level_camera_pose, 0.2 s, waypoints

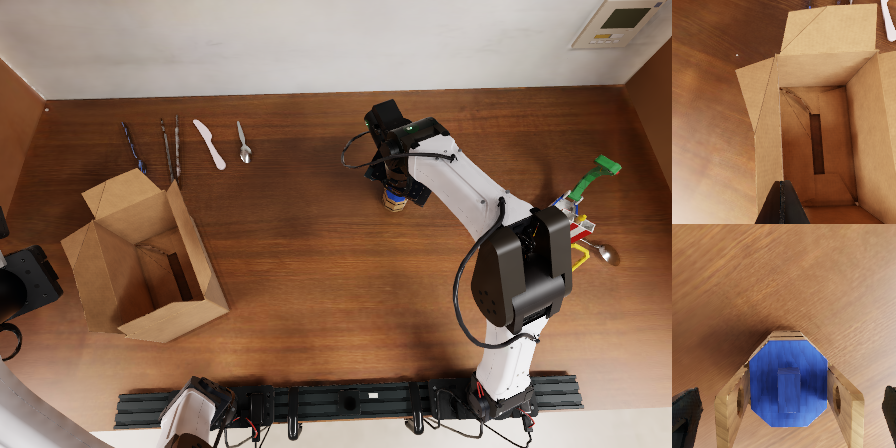R 144 699 368, 17 96 24, 85 -2 -53, 90. L -392 468 120, -24 82 52, 91 0 42, 0. Camera 793, 0 93 36, 100 0 0
R536675342517596524585498447090 L402617280476582552591500542000

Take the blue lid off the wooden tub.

R533666337521592533585500447090
